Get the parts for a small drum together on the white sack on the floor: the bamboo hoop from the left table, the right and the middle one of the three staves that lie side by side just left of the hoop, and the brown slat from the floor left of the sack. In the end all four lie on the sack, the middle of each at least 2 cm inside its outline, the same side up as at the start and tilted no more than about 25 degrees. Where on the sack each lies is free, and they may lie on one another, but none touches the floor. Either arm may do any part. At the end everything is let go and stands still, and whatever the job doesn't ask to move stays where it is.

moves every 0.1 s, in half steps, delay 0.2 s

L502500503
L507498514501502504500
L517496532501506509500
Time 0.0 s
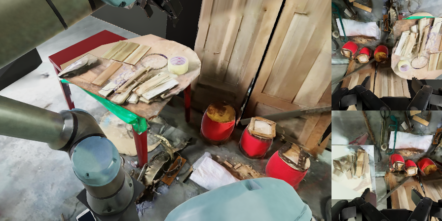C547 R652572296528587540419499559088 L499569407531586539420502560088

L527494554500510514500
L533498574499514517500
L539502594499518520500
L540512613498520523500
L540526632495522525500
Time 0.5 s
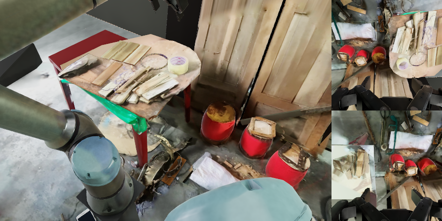C547 R652572296528587540419499559088 L504569417526589537425494566088

L538544650493524526500
L532564666491526526500
L521584679491528526500
L505604687490530524500
L490626690487530521500
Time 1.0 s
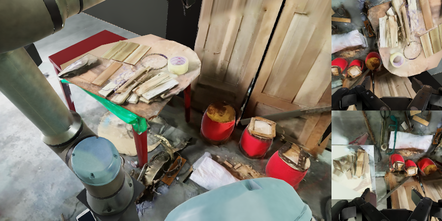C547 R652572296528587540419499559088 L512576446515594531439485577088

L473646689486530519500
L457664680484530516500
L442676669483530514500
L428684652483528511500
L420684633483526511500
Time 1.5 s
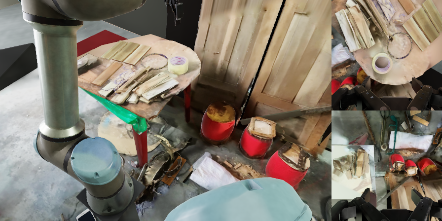C547 R652572296528587540419499559088 L507609492504598517464486592088

L416680612486524507500
L419666591486522504500
L424650570487518502500
L435624553489514502500
L450596536491510501500
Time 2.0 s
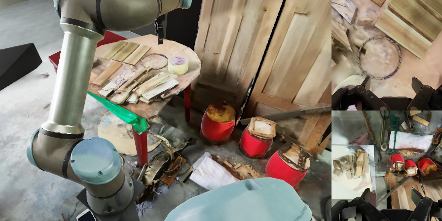C547 R652572296528587540419499559088 L491646518500600506482495598088

L467558519496506501500
L487526509
L496508501
L500504500
hold
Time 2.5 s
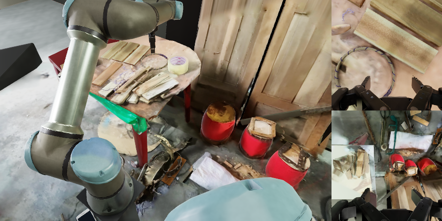C547 R652572296528587540419499559088 L481664526500600500490500599088

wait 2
L502512506500500500474
L505520511500500500474
L506526516500500500460
L506526513500500500468
L504524509500500500476
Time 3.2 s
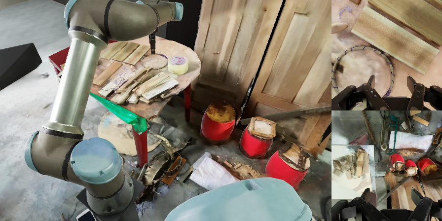C547 R652572296528587540419499559088 L481666526500600500490500599071

L503520505500500500486
L501518502
L501518502
L502512499500500500463
L502508499500500500463
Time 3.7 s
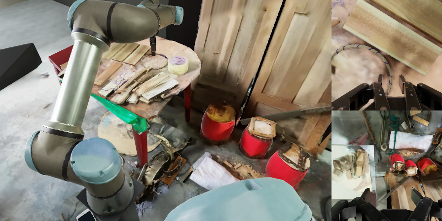C547 R652572296528587540419499559088 L482671528500600500490500599038

L502502499500500500464
L500500500500500500480
L500498500500500500494
L500498500500500500495
L500498500500500500495
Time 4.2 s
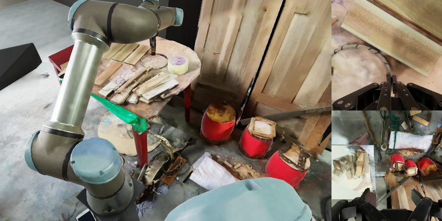C547 R652572296528587540419499559088 L482673528500600500490500599006

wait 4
L501470504
L500440507
L499402510
L497386509
L508386483
L518398454500496500495
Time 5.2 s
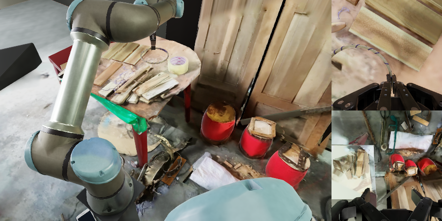C547 R652572296528587540419499559088 L482661529500600500490500599005

L531418421
L535428409500494500495
L540436401500494500495
L538434402502492499495
L538436402500494500495
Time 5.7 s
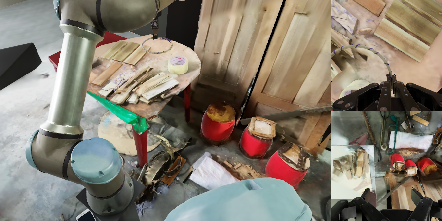C547 R652572296528587540419499559088 L486642518500600500488500599005

L538434402500494500495
L538434402500494500495
L538436402500494500495
L538436402500494500495
L538436402500494500495
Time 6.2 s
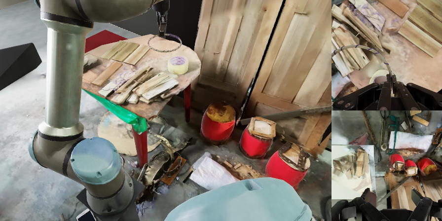C547 R652572296528587540419499559088 L496625494500600500482500598005

L537436401500492500495
L537436401500494500495
L538436402500494500495
L538436402500494500495
L536440406500494500495
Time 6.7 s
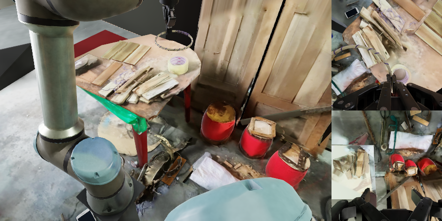C547 R652572296528587540419499559088 L505610471500600500477500597005

L534442410500494500495
L521466445
L509486477
hold
L500504500
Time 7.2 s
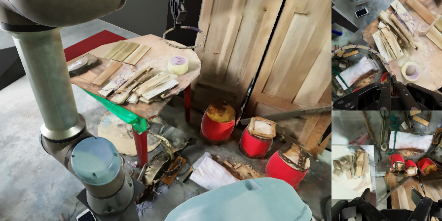C547 R652572296528587540419499559088 L512597453500600501473499596005

L500504500
L500504500
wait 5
L509508503
L538530510
L581564520499498503495
L628602525498496504495
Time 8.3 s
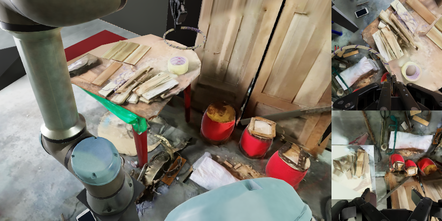C547 R652572296528587540419499559088 L513599454500600500473500596005

L667638523499494506495
L700672511501494504495
L724708489502494506495
L647640486
L654660464502496506495
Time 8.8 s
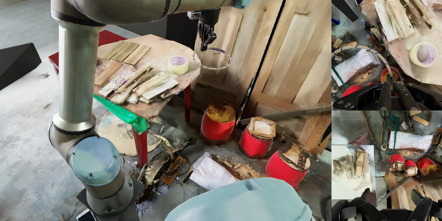C547 R652572296528587540419499559088 L542623458497600500470500595005

L675698438503494505495
L655678440503496505495
L640688421503496505495
L646724388506494506495
L626700397505496504495
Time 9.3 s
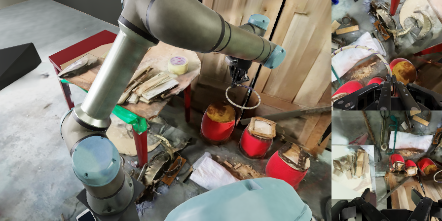C547 R652572296528587540419499559088 L583669447493600501466497594005

L601700382505496504495
L592726357505494504495
L579700370505494504495
L551690372507496503495
L536702356507496503495
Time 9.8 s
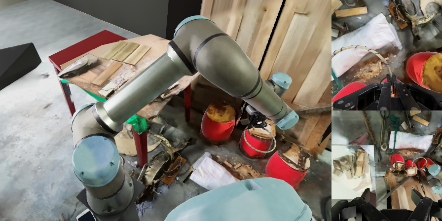C547 R652572296528587540419499559088 L610719418489599504462492592005

L529678370504496502495
L506658383506496501495
L492660380507496500495
L478702349508496502495
L471660382506496501495
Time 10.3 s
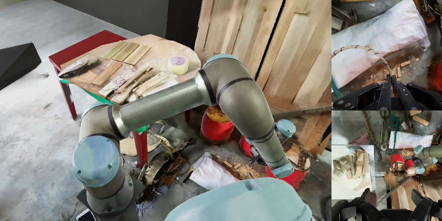C547 R652572296528587540419499559088 L615758391487599508459487591005

L471618414
L480570448
L493528478
L501506494
hold
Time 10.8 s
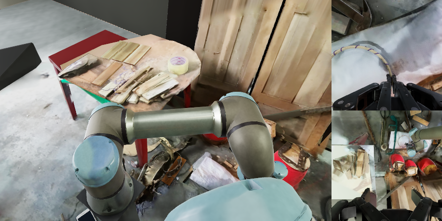C547 R652572296528587540419499559088 L609788368486598511458484589005

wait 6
L498506501
L499514503
L498516504
L498514504
L497508502502500499527
L498504501502500499527
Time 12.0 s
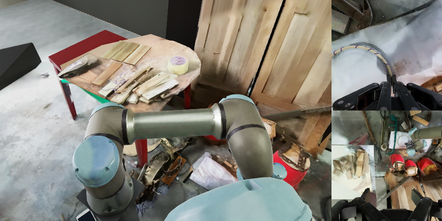C547 R652572296528587540419499559088 L610791368486598511458484589005

L498500501503500501527
L498500501501500502515
hold
hold
hold
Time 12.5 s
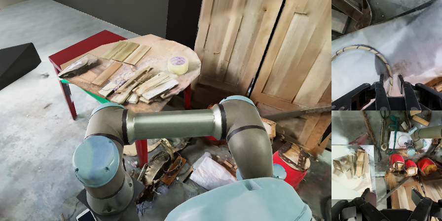C547 R652572296528587540419499559088 L609792368486598512458483589032

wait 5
L500470500
L502440499
L486404514499496498510
L470394530498492497510
L451390545499490496520
L447396547499490496511
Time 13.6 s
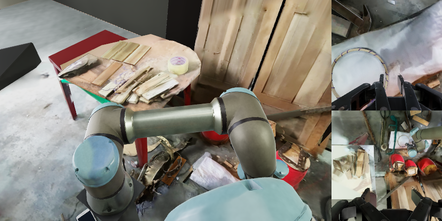C547 R652572296528587540419499559088 L607781370486598512457483589037

L444398550499490496520
L442398551498490497510
L444396550498490497520
L442396551498490497511
L444398550499490496521
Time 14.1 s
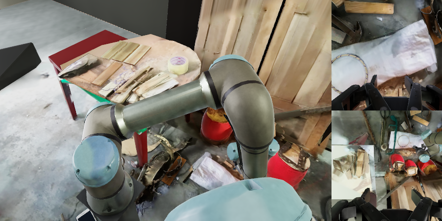C547 R652572296528587540419499559088 L594758381487599510449485585062

L442398551499490496511
L442398551499490496514
L441398552497490495505
L441398549498492497500
L442398551498492497500
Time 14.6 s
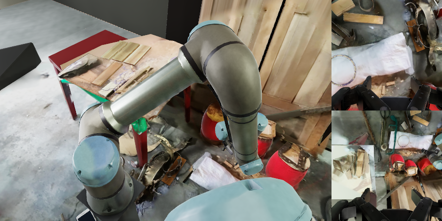C547 R652572296528587540419499559088 L580735393489599508442487581086

L442398551499490496500
L439398553499490496500
L440398550499490496500
L440398550498490497500
L440400550498490497500
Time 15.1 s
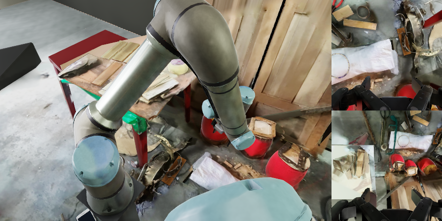C547 R652572296528587540419499559088 L566713404491599506436490576088

L440398550498490497500
L440400550499490496500
L440398550499490496500
L440400550499490496500
L440398550498492497500
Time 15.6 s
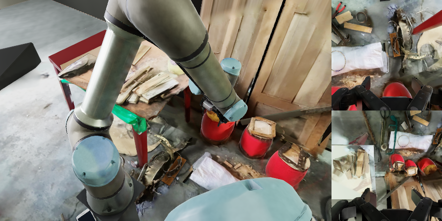C547 R652572296528587540419499559088 L552690416493600504430492571088

L442398551498490497500
L442398551498490497500
L442398551499490496500
L441398552499492496500
L441398552499490496500
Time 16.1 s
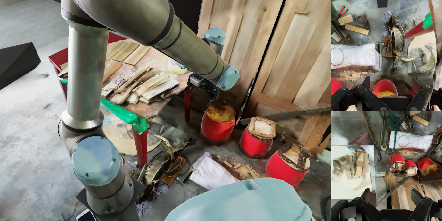C547 R652572296528587540419499559088 L538668428495600502425495565088

L441398552499490496500
L441398552499490496500
L441398552499490496500
L440398550499490496500
L440398550499490496500
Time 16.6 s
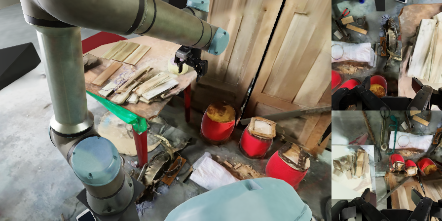C547 R652572296528587540419499559088 L524645439497600501420497560088

L443402548498492497500
L446406546499492498500
L468442528
L486474512
hold
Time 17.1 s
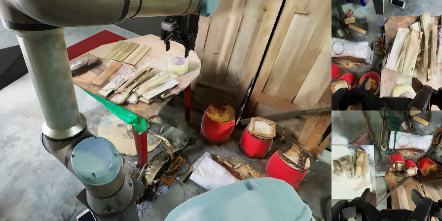C547 R652572296528587540419499559088 L511624450499600500416500554088

hold
L500500514
L492510553502498499500
L483528610502494499500
L463552664500492500500
L440576702500490500500
L409602720500490500500
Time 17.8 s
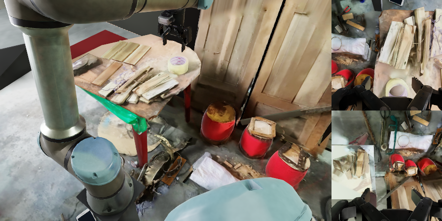C547 R652572296528587540419499559088 L508626464500600500414500552088

L380626723500490500500
L355642708500490500500
L343648680500490500500
L347642641500490500500
L372618600499494498500
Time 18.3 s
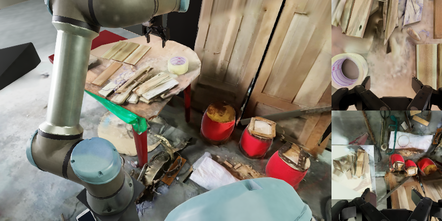C547 R652572296528587540419499559088 L484651512500600500411500545088

L416576558
L463534524
L492508506
hold
hold
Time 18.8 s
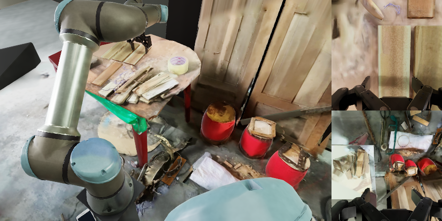C547 R652572296528587540419499559088 L462671530500600500409500542088

hold
L501502497
L499504498500498500500
L498504497
L497502499
L498504497
hold
L499500498
